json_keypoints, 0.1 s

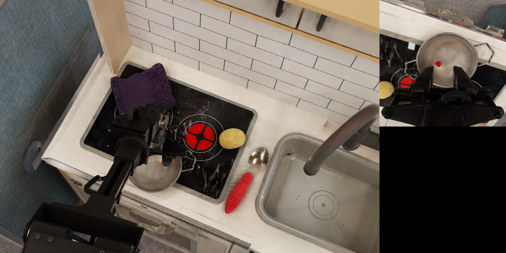R 251 47 64, 3 0 -100, -33 94 -1, 29. Camera 29 -121 847, 35 17 -92, 43 -90 0
{"arm": {"points": [247.5, 47.0, 184.1, 259.5, 24.2, 64.3, 243.1, 70.6, 64.0]}}

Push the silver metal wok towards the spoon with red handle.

{"arm": {"points": [246.9, 47.8, 179.1, 257.1, 25.3, 59.2, 240.8, 70.8, 59.0]}}
